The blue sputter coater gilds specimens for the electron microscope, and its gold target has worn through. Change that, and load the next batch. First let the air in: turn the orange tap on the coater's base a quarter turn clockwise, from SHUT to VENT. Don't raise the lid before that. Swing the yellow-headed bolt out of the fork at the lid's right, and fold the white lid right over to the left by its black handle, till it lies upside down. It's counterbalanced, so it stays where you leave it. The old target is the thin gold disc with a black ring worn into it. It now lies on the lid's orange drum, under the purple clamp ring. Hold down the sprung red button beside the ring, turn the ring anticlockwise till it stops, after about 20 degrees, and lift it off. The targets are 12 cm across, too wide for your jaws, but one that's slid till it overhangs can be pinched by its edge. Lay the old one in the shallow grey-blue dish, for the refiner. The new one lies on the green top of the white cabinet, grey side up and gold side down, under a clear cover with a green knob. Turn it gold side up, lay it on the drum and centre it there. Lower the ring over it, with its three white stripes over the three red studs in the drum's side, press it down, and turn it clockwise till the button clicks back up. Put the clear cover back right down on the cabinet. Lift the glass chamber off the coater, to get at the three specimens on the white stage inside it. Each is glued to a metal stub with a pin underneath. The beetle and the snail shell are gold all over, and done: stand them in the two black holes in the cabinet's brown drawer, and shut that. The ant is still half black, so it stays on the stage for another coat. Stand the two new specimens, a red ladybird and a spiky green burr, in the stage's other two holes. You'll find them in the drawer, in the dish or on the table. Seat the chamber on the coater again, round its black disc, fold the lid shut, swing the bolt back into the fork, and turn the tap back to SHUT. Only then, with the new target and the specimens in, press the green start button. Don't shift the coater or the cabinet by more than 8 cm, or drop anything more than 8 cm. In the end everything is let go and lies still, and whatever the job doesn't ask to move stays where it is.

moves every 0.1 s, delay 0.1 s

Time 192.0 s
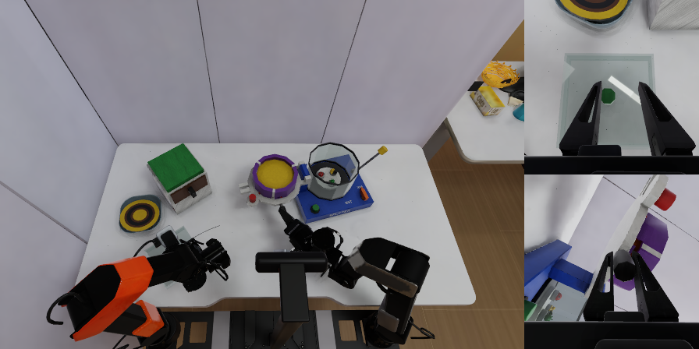C558 R519706349446516582452413486019 L439716324453563561579499562039

L498507493
L498506493500501501500
L497506493
L498506493
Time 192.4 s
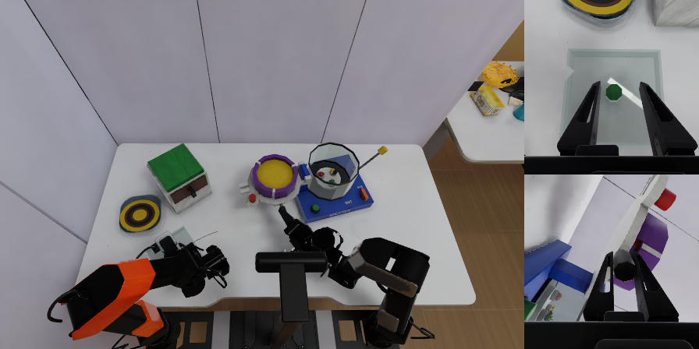C558 R519706349446516582452413486019 L438719322452562562579499562040

L498505495
L499503497
L500501497
L500500498
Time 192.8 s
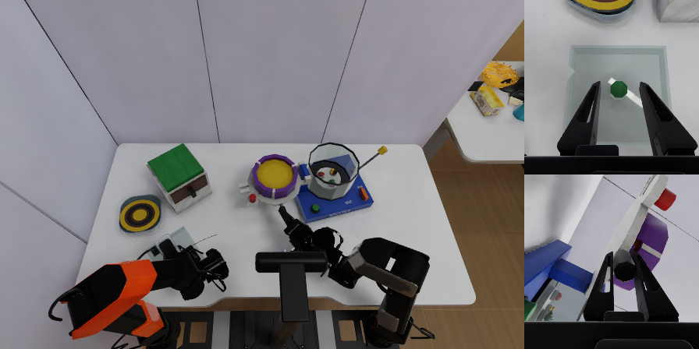C558 R519706349446516582452413486019 L438720321452562562579499561040

L500500498
L500501498
hold
hold
hold
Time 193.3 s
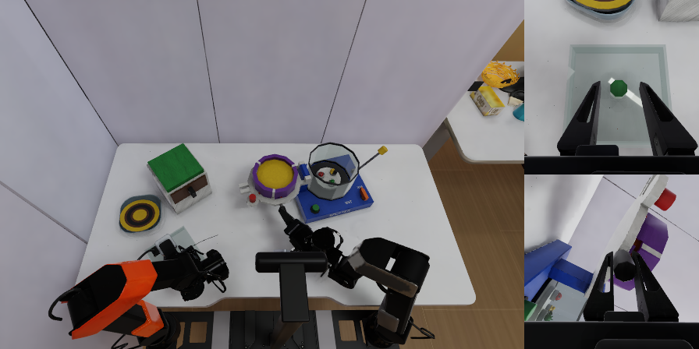C558 R519706349446516582452413486019 L438720321453562562579499561040

hold
R500493500499502506490 L498507501501500501500
R500487500497504513490 L496513503
R500481499497504518490 L496514503500500501495
R500477499497505522490 L497512502500499500495
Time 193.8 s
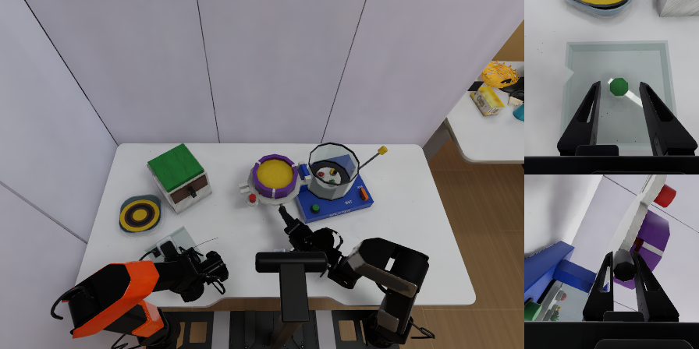C558 R519706349447516583458410490020 L438723321453562563580500559039

R501472500497506524490 L498510501500499500494
R503471500497506523490 L499510500
R504469500498506524490 L499506500
R506468501498506524490 L499503500
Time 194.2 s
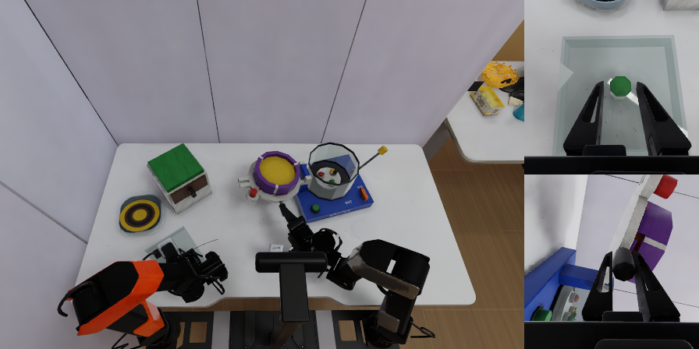C558 R519700349451509586482402500021 L437727322453562563580499560034

R508468502497507524490 L500501501500499500467
R510468502497507524490 L500500501501499500467
R511470503497507523490 L499500500500499500481
R513471503496507523490 L500500500500500500481
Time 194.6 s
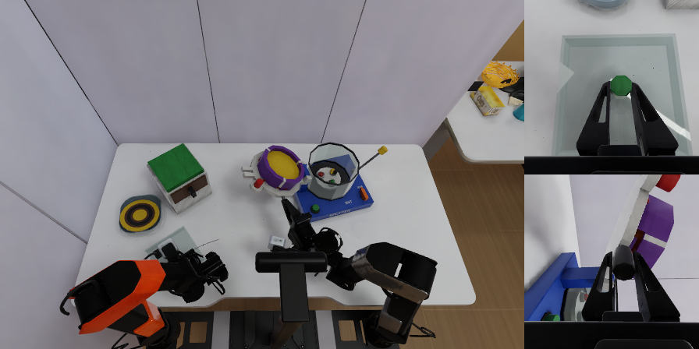C558 R521693350456503590509401507021 L437727322453561563580500560020

R515472504495507523490 L500488501500500500481
R516474504495507523490 L500477501
R518476505495507522490 L501468506
R519478505494507521490 L503465510503500498490
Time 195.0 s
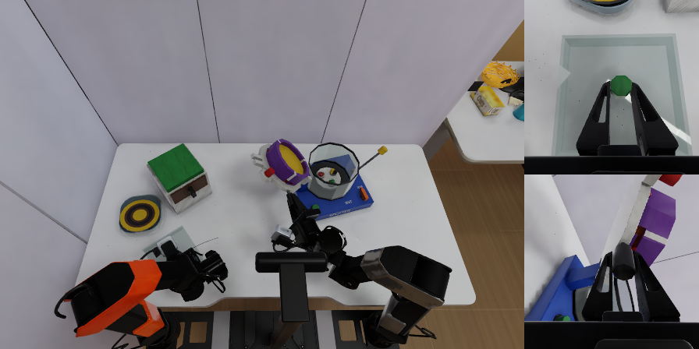C558 R525686351463501593536408515021 L437723321452562562580503560020

R520479506493507521490 L503464513503499498490
R521480506493507521490 L503463515503499498490
R521483506493506520490 L503463516503499498490
R521485506493506520490 L502463516502498498490
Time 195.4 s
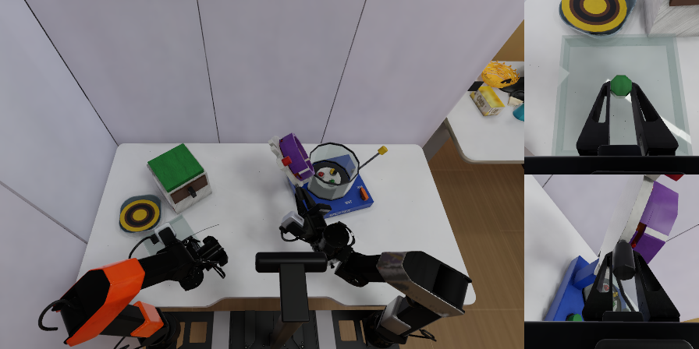C558 R531681353470503595561424521020 L439710326453562562581502559020

R521487506492505519490 L502464516502498498490
R521489506492504519490 L502464516
R521492506493503519490 L503465516
R521493506493503519490 L503465516
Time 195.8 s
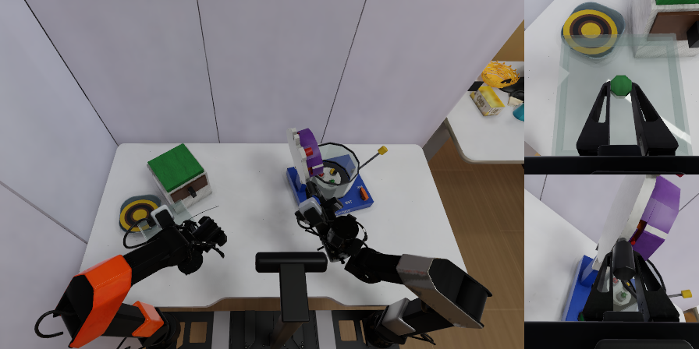C558 R538677355475508596580446525020 L440697332453562562580501560020

R521494506494502519490 L502467519
R521496506494501519490 L501469522
R521498506494501520490 L499476528
R521499506495501520490 L497482532
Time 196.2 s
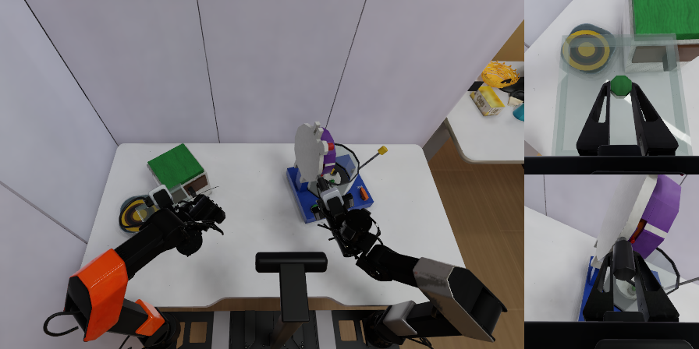C558 R546676357475511596592472528020 L441685339453562563581501559020

R520501506495500519490 L495488535
R520504506494500519490 L494491536
R520505506494500519490 L494494537
R519507505494500519490 L494495538
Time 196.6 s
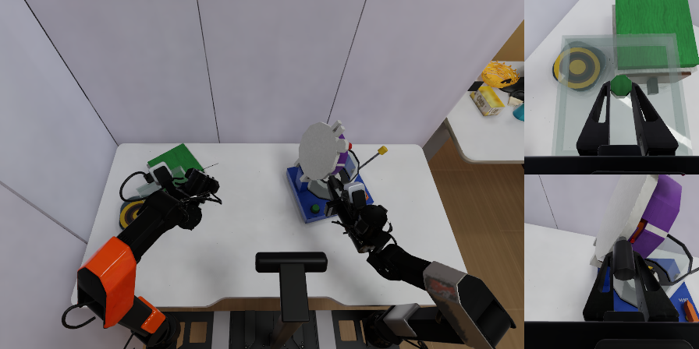C558 R553677359472513595596501528019 L439681352454563563581501559020

R517509505494500518490 L495496538
R516509505494500518490 L495497538
R515511505494500519490 L495498538
R515512504495499519490 L495499539
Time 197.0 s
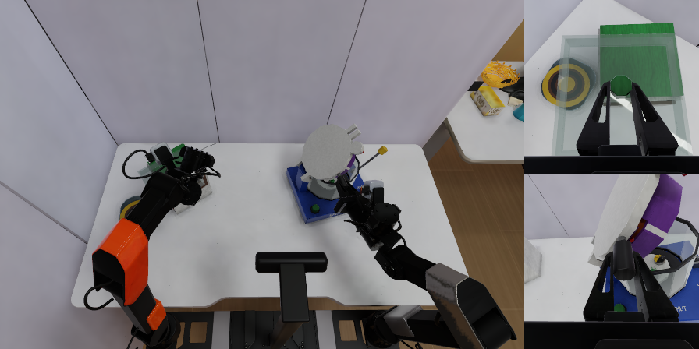C558 R560681361469514594592529526019 L438680366454562563581500559020

R513513504495499519490 L495499539
R512514504494499519490 L495499539
R511515504494499519490 L496511528
R511515503495499519490 L497522517
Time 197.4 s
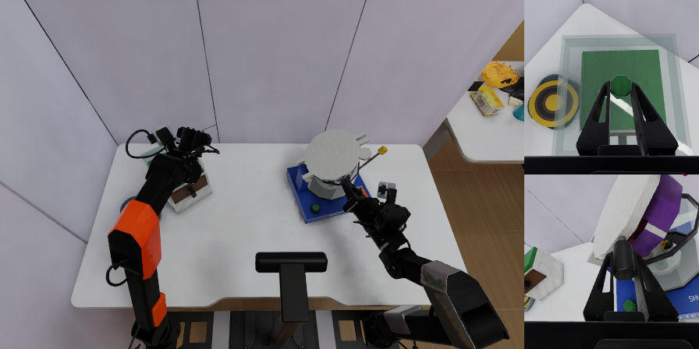C558 R565687362464514592580556523019 L436680380454562563580499560020

R509516503495499519490 L498516505
R508516503495499518490 L498503501
R505510502497500511490 L499492501503500500490
R504508502498500508490 L499492500
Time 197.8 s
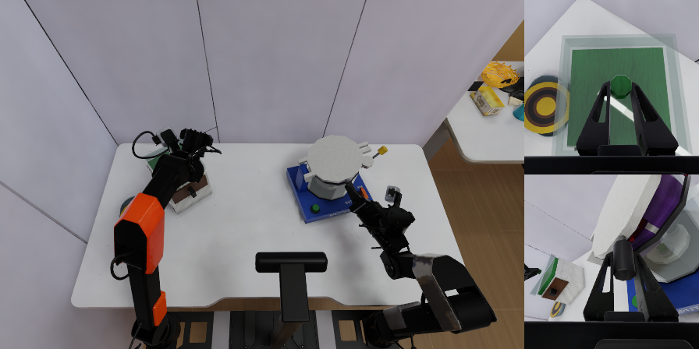C558 R568693363460512591563576518019 L436687383453563562580502560020

R503509501498500509490 L499492499
R504510501498500508490 L499492500
R503507501499500505490 L499494500
R502507501499500503490 L500496500
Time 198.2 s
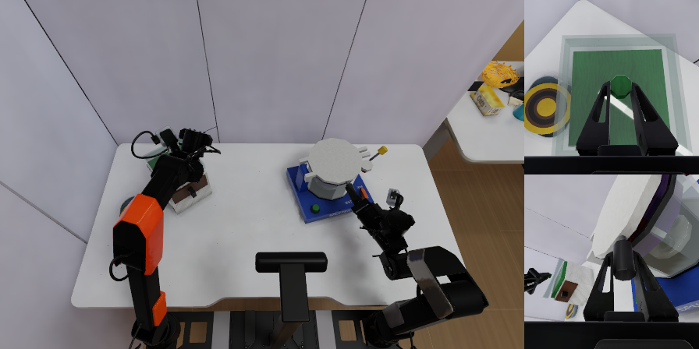C558 R569696363459510591553583515019 L436686382453562563580501560020

R502507501499500502490 L500498500
R503508501499500502490
R502508501499500503490
R502508501499500503490
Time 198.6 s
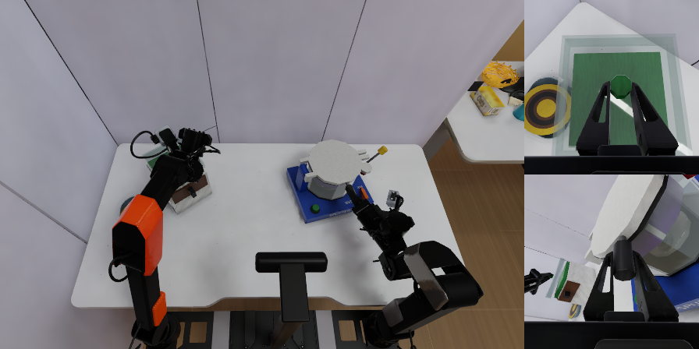C558 R570698363458508590550585515019 L436685382453562563580500560020

R503507502
R503506502
R503506501
R503507501497501501490
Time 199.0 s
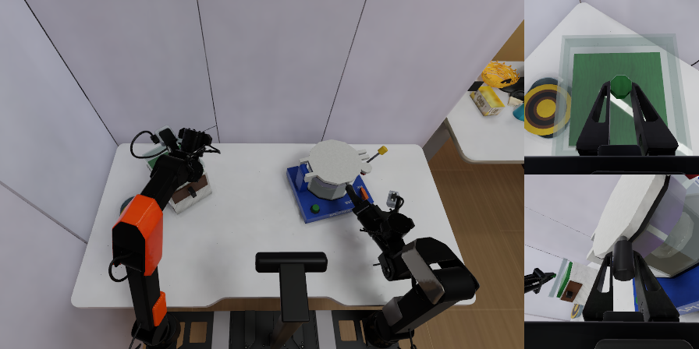C558 R570698364457506590549586517020 L436685383453562563580500560020

R503506502
R502506502
R503506501
R503507501497501500490
R503507502 L499503500
R503506501497501501490 L498505500
R503507501497501501490 L498507499
R503507501497501500490 L498507499
R503506501 L499504499
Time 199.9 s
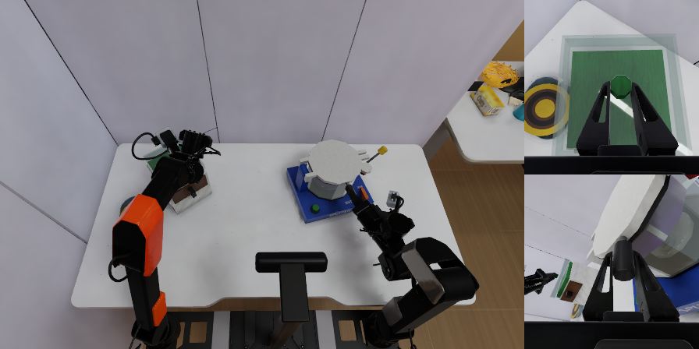C558 R570698364457506590549586517020 L436688383453562563580500560020

R502507501497501501490 L499504499
R503507501497501501490 L499505500
R503507501 L499505500
R503506502 L499505500
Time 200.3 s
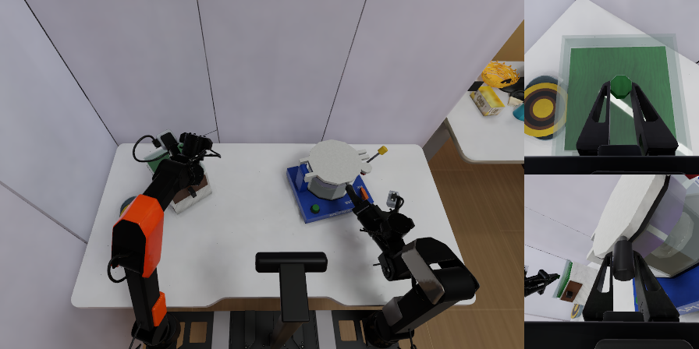C558 R570698364457506590549586517020 L436690383453562563580500560020

R502506502 L499506499
R503506502 L499505499
R503506501497501500490 L500505499
R502507501497501500490 L500505500
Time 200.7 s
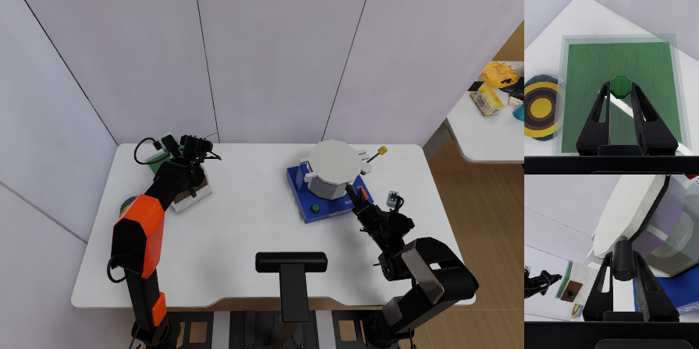C558 R570698364457506590549586517020 L435692383453562563580500560020

R503507501497501501490 L499505499
R503507501497501501490 L500504500
R503506502 L500504499
R503506502 L500504499
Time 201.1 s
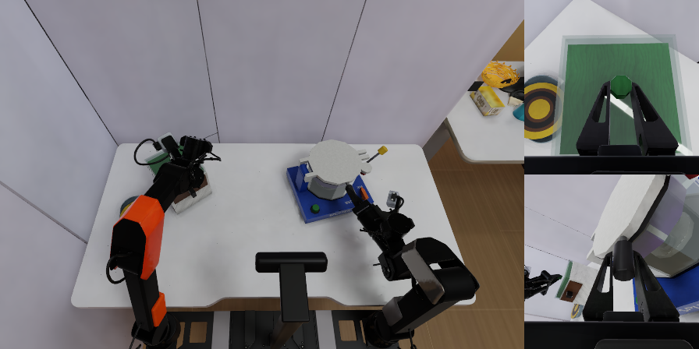C558 R570698364457506590549586517020 L435692383453561564580499560020

R503506501 L500504500
R503507501497501500490 L500504499
R503506502 L500504499
R502506501 L500504500
R503507501497501501490 L500503500
R503507501497501501490 L499502499
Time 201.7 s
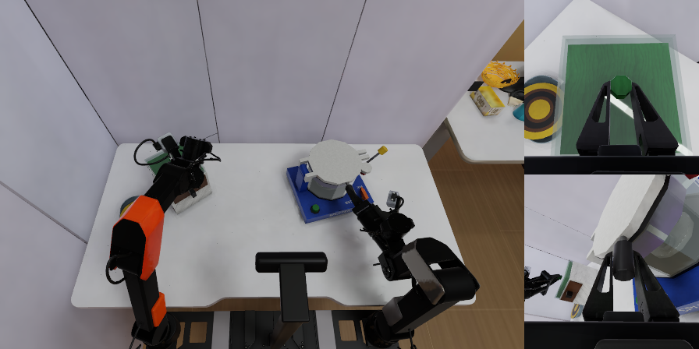C558 R570698364457506590549586517020 L435692383453561564580499560020

R502507501 L500502500
R503506502
R503506502
R503506502 L500500500
R503506501
R503507501
R503507501497501500490
R502506502497501501516 L500500500500500500515
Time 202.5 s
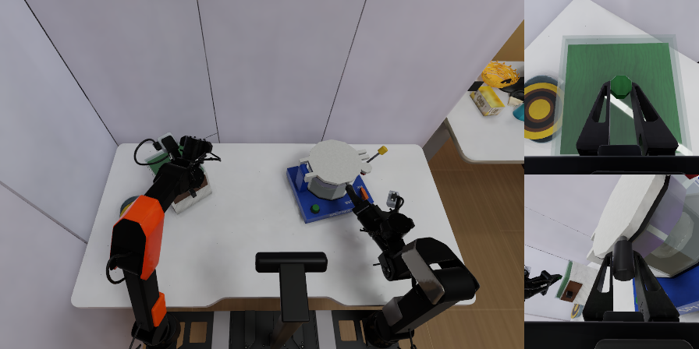C558 R570698364457506590549586517020 L435692383453561564580500560020

R502506501497501501516 L500500500500500500515
R502507501497501500513 L500500500500500500512
L500498500
L500497500
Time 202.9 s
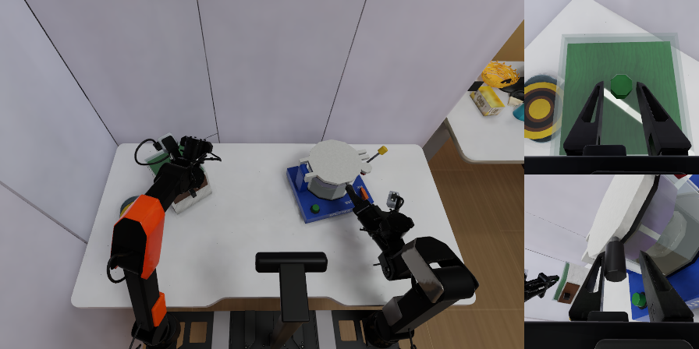C558 R571699364459508591549586514035 L435693383453561563580500560034

L501497500
L500498500
R505498487 L505490492
R510495475 L511481485
R519490483497498497500 L509477478502501500509
R523486497493496493500 L508480474502502500509
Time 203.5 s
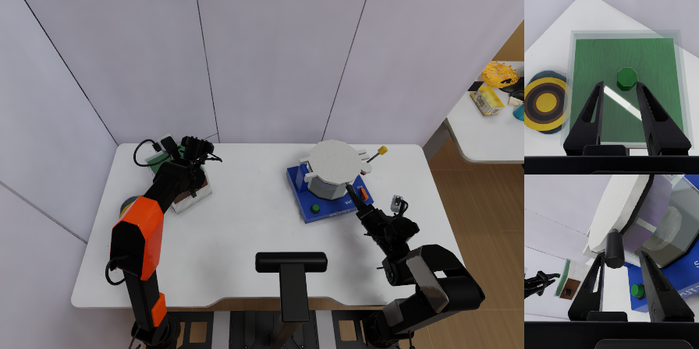C558 R573699359456511589549586513036 L436690379452562562579501561035

R528483514494497491505 L502484468501501499514
R531484524496497490505 L500485467501501499510
R527488527497493490500 L498485467501501500514
R527490528497492490500 L498485467501501500510
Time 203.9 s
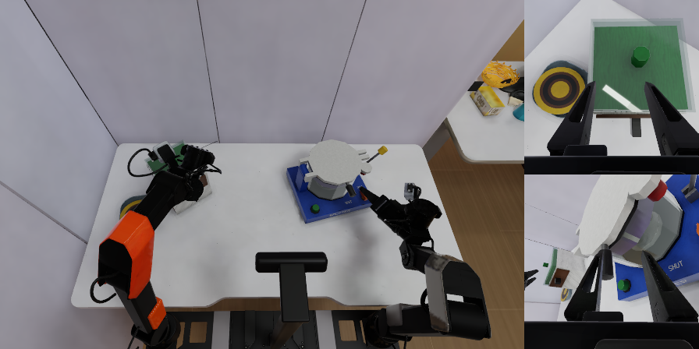C558 R582696363451526583559580509039 L437685368452562562579501561052

R526491528497492490500 L500490479502501499506
R526491529497492490500 L501494491
R525491529497492490500 L501497498
R525491529497492490500
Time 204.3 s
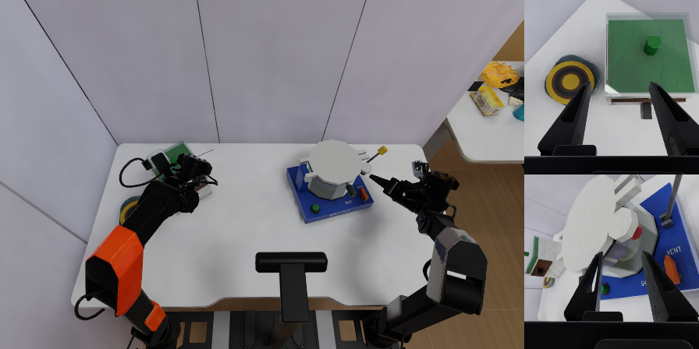C558 R591695373445540574569571513040 L436682361453561563580499560060

R525491528497492490500
R525491528497492490500
R524492529497491491506
R523493531498491491506
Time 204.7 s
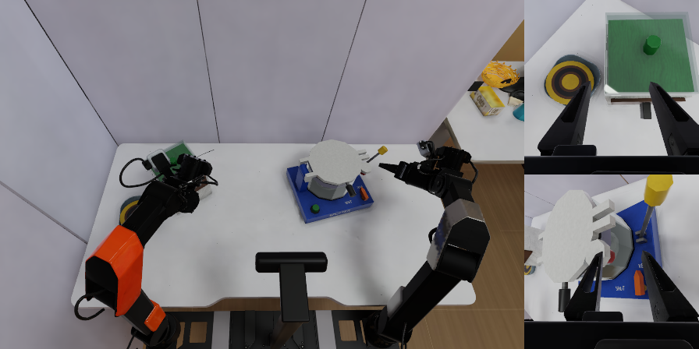C558 R600694383443552563577562517041 L436682361453561563580499560060

R519497533499493493507
R516499535500494494500
R504505530502497496500
R494510527503499497500
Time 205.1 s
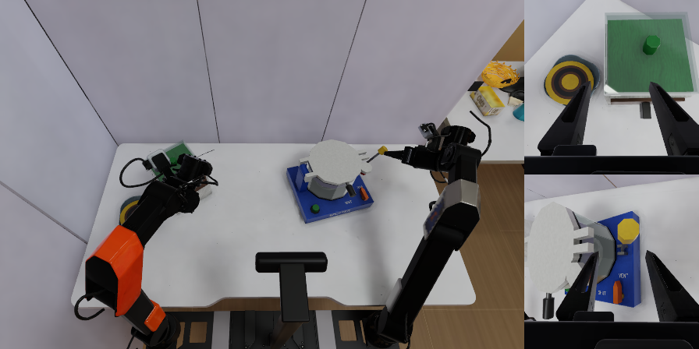C558 R606695394442559556579557522048 L437682361453561564580499560060

R488509518502498498491
R489504511502498499491
R495500506502500499494
R498498504
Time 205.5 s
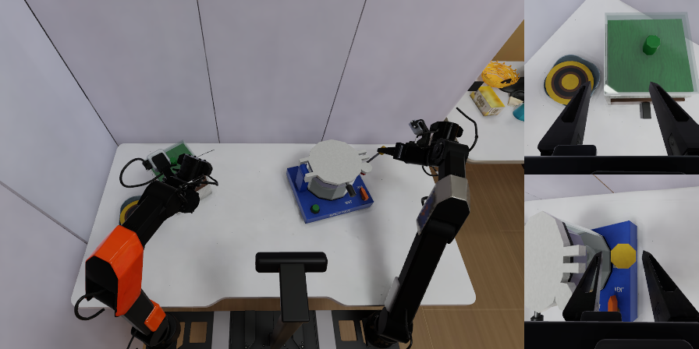C558 R603699400442560555580556523041 L437682361453561564580499560060

R499499502502500499460
R500497502502499499460
R500496501502499499474
R500496502502500499478
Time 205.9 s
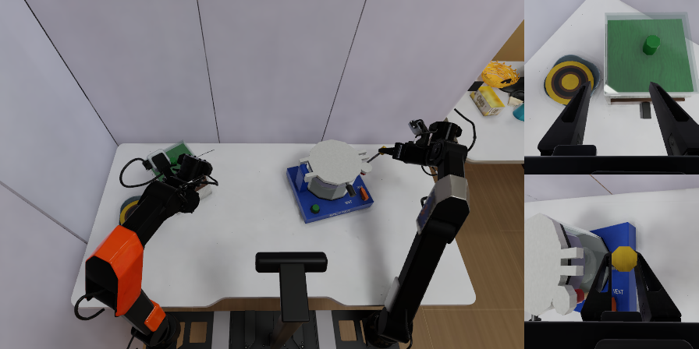C558 R603699400443560556580556523022 L437682361453561564580499560060

R500498501501500500478
R500497501502500499478
R494494500503500493490
R488491498505500486490
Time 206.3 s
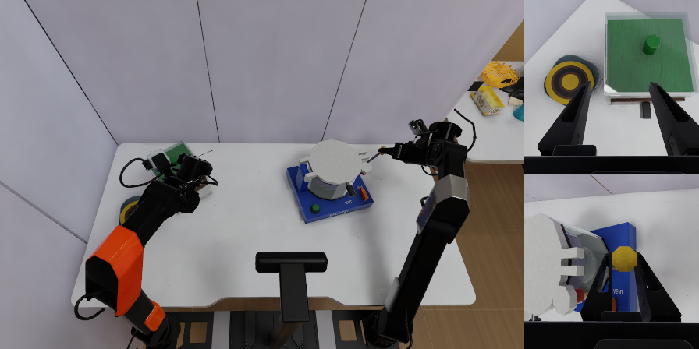C558 R603699400443560556581555523022 L437682361453561564580499560060

R483490496505500483490
R483490496505499483490
R482493496505499483490
R481494496505499483490
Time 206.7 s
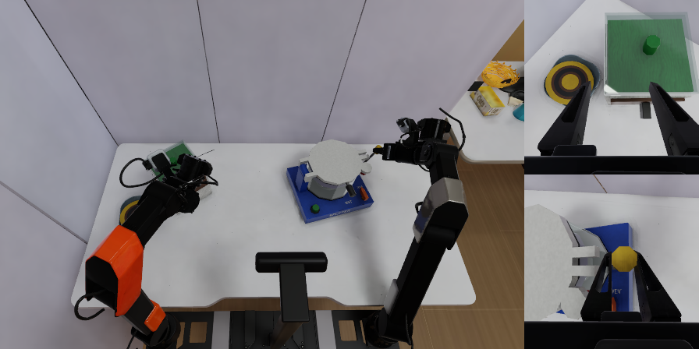C558 R597696399458568560591534526022 L437682361453561564580499560060

R483494496505499485490
R485497497504499488490
R487498497504499490490
R492498499503499494490
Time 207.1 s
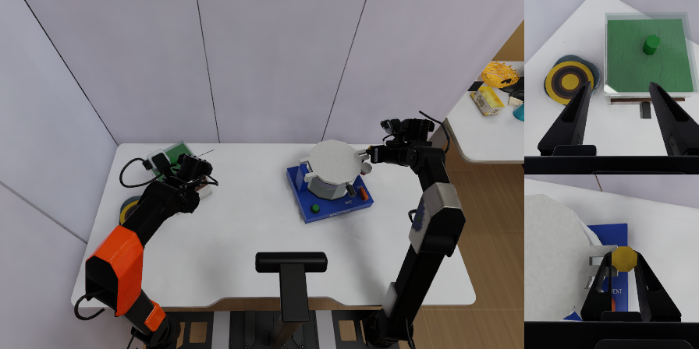C558 R591694397472572564595514527022 L437682361453561564580499560060

R493498499502499495490
R493500499502499494490
R491498499503499493490
R491498499502499493490
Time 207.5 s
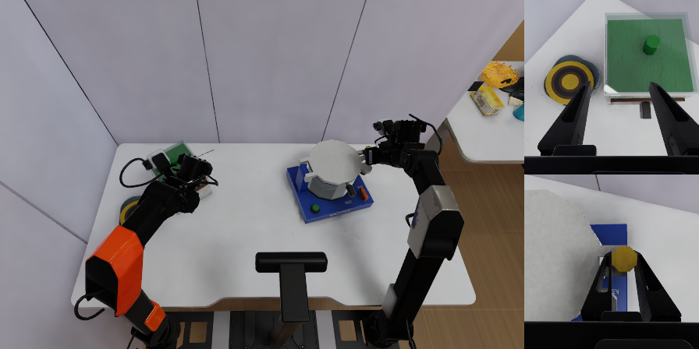C558 R589694396478572566596505527022 L437682361453561564580499560060

R492498499502499493490
R493500499502499496490
R495499499
R495499500
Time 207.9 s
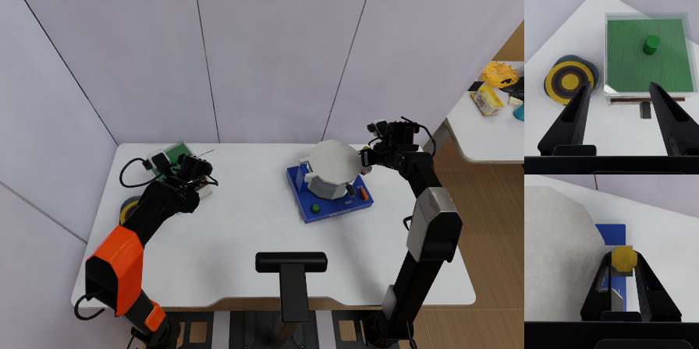C558 R587694396482572567596498527022 L437682361453561564580499560060

R495499500
R495498500
R495499500
R495499499
R496499499
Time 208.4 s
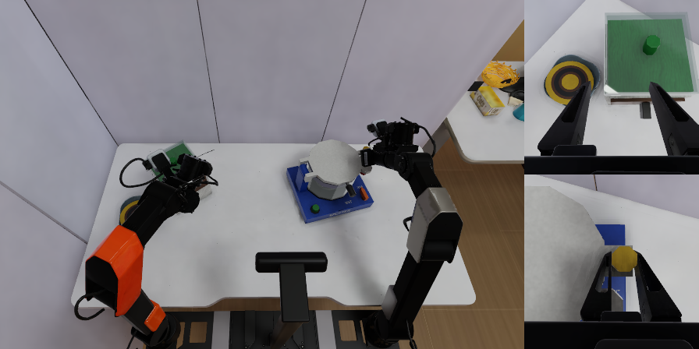C558 R587694396483572568596498527022 L437682361453561564580499560060

R496499500
R496499500
R496499499500498499516
R496500499500498499516
R497500499499499501513
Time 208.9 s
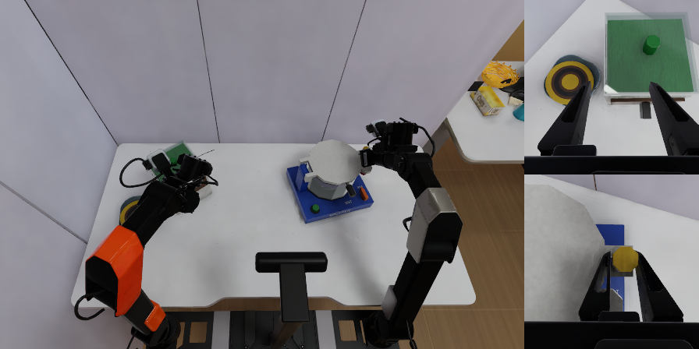C558 R586694396483572568596496528030 L437682361453561564580499560060

R502501500
R503501500
R503501500
R502501500
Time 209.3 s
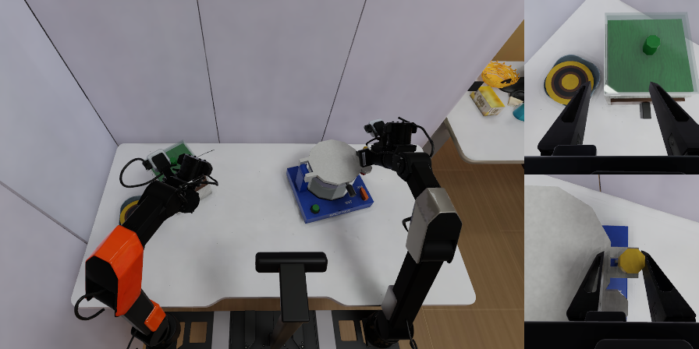C558 R585693396482571568595496530037 L437682361453561564580499560060

R504491491
R506482481
R507480472
R508483469499501500500
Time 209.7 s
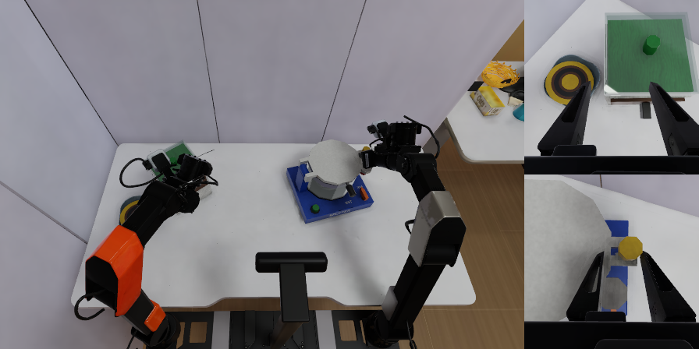C558 R586690391481572567596497529037 L437682361453561564580499560060

R511495466498501501500
R513501467499500502500
R512514471500501502500
R510522477
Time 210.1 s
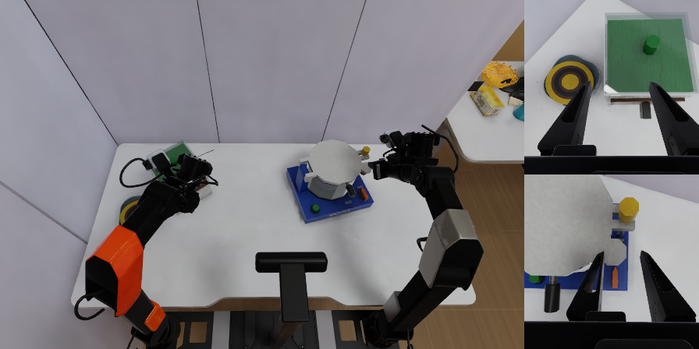C558 R590687379480571567596499529037 L437682361453561564580499560060

R505532481
R502535486499500501500
R501538488
R502538488500500500500
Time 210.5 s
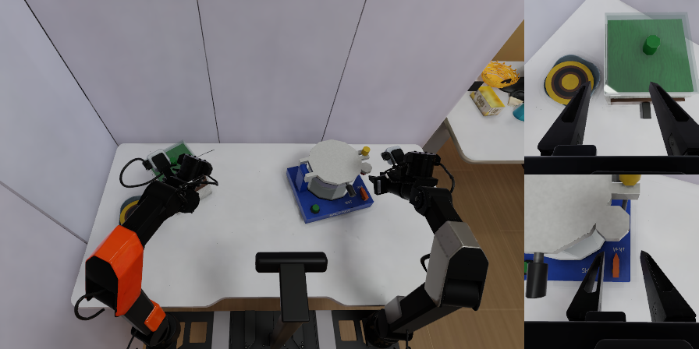C558 R592697373479570568596500529037 L437682361453561564580499560060

R501536487
R501536487
R501523491
R501521493
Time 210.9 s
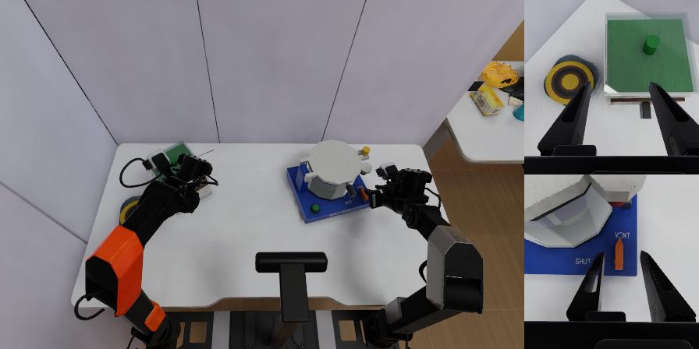C558 R592710369479570569596500529037 L437682361453561564580499560060

R501521495
R501524493499501500500
R501516495
R500512500499500500494
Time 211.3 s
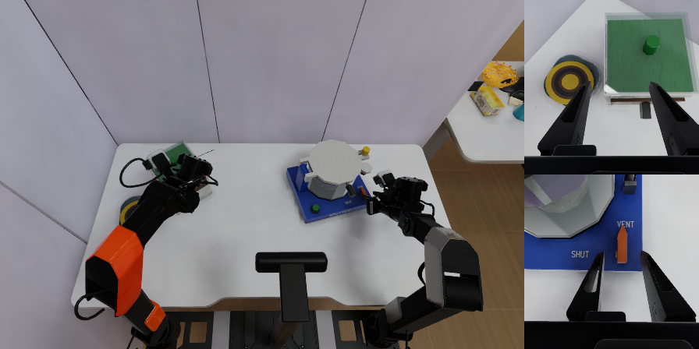C558 R592716368479569569596500529037 L437682361453561564580499560060

R499511504500500500494
R499513504
R499512502
R500509502
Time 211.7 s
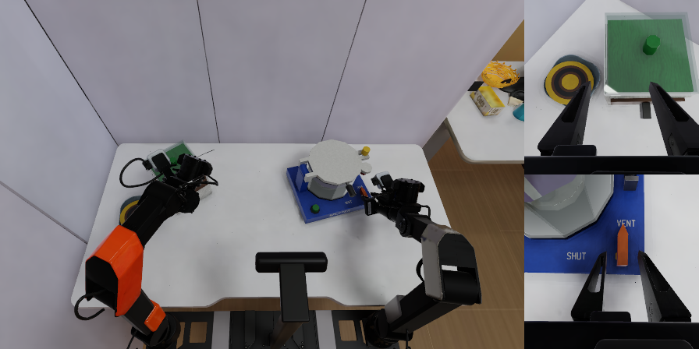C558 R592719369479568570596500529032 L437682361453561564580499560060

R500508502
R499508503
R499508504
R500506502
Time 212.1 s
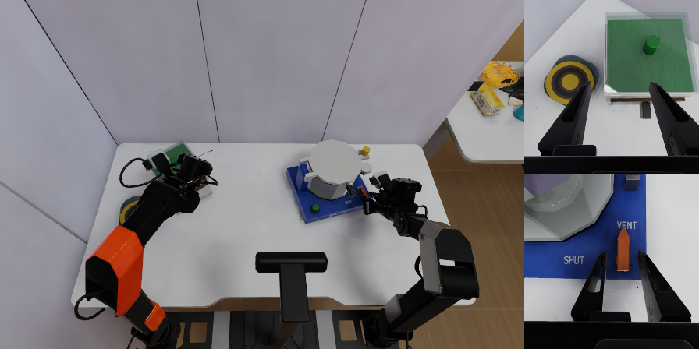C558 R591722371479568570596500529032 L437682361453561564580499560060

R500504500
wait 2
R501502499
R501502499
hold
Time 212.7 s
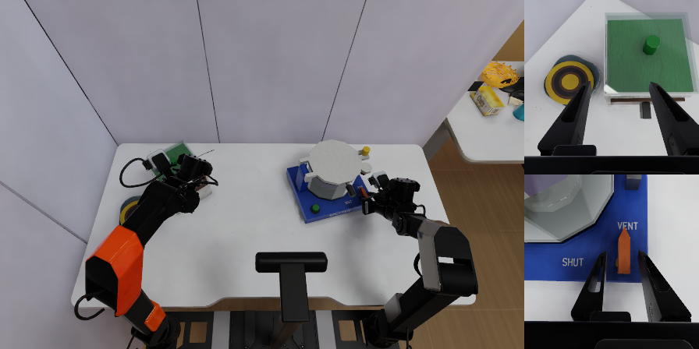C558 R591723371479569569596500529032 L437682361453561564580499560060

hold
R500501500500500500474
R500500500500500500474
R500500500500500500487
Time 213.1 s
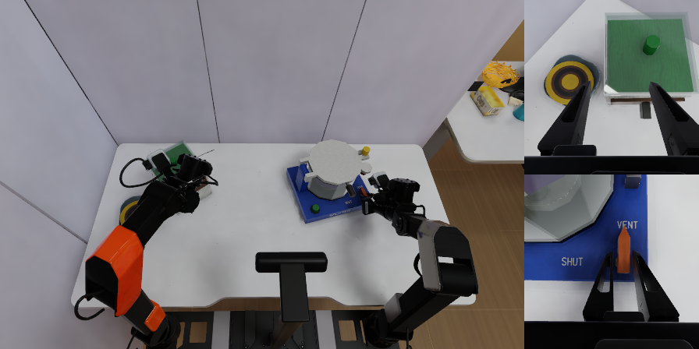C558 R591723371479569569596500529015 L437682361453561564580499560060

hold
hold
hold
R500500500499492500490
R499500500499484500490
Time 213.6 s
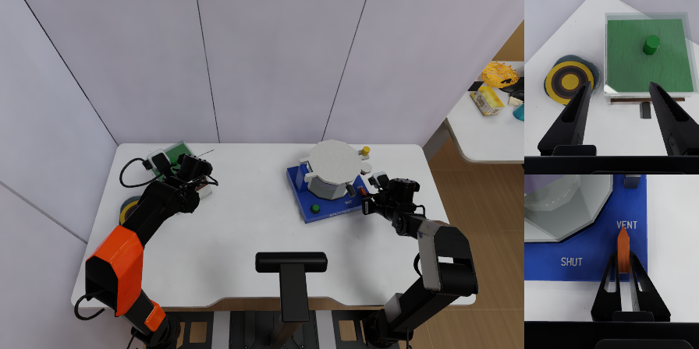C558 R591723371478569569595500531011 L437682361453561564580499560060

R499501499498482500490
R500501499498482499490
R500500499498482499490
R500500500497482499490
